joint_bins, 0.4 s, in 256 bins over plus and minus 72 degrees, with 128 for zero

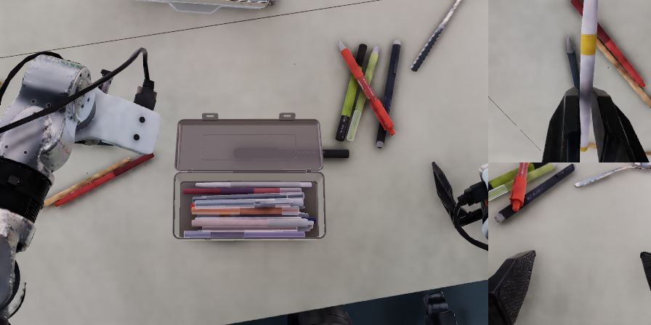R joints 12 -35 -23 0 17 15 37, 275 -320 35, 89 13 -44, 22 -97 15, 82. L joints -91 39 -91 42 -11 2 -79, 360 132 82, 1 0 -100, -92 40 0, 9. Camera 142 -15 844, 20 -3 -98, -15 -99 0

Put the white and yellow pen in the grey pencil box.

128 128 128 128 128 128 128 255 127 130 129 112 127 144 131 0
